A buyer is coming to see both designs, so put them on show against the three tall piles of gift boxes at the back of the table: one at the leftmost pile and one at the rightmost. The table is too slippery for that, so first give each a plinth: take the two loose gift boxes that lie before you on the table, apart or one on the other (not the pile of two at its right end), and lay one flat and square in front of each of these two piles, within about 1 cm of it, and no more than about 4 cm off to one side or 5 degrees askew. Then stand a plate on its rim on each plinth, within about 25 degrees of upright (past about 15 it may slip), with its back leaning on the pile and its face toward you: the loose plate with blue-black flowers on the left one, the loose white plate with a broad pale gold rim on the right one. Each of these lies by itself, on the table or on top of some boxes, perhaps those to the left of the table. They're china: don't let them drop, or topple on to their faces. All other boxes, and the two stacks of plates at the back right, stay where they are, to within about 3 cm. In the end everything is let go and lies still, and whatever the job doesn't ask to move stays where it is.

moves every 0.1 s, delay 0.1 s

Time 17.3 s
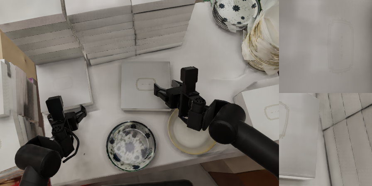C574 R522725324461565565592530525069e604667233 L427745307487575565598500520099e414684193

R504503500 L499498505
L501495498
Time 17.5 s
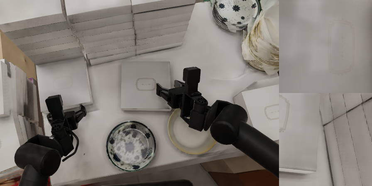C574 R524726325462565566592529524069e605667233 L427745307487575564598500520100e414684194

L502493493
L503483485
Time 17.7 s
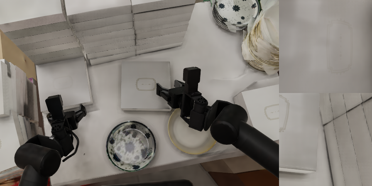C574 R524726325462565566593529524069e605667233 L427744307486575565598500520100e414684193

L505475480
L516470490501503498473
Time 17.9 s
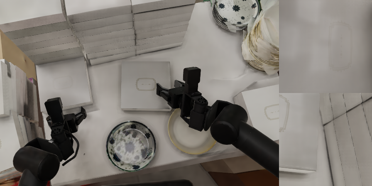C574 R524726325462565566593529524069e605667233 L428740303486575565598500521100e413683190

L526470498501505497473
L540478511502508496480
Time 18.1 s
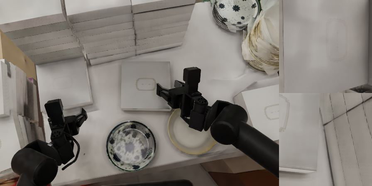C574 R524726324462565566593529524069e605667232 L432734301489575565598499518085e413683189

L552486521503510494495
L561492523503513492500e521509525
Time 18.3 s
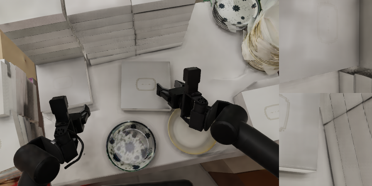C574 R524726324462565566593529524069e605667232 L440730305495574567599495513073e414684192

L562494523503515491500e520507526
L561495523504519488500
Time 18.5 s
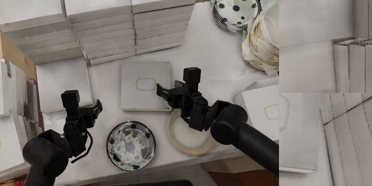C574 R524726324462565566593529524069e605667232 L453729310506572569599489502073e418685197

L560495523505523486500
L552495521505524487500
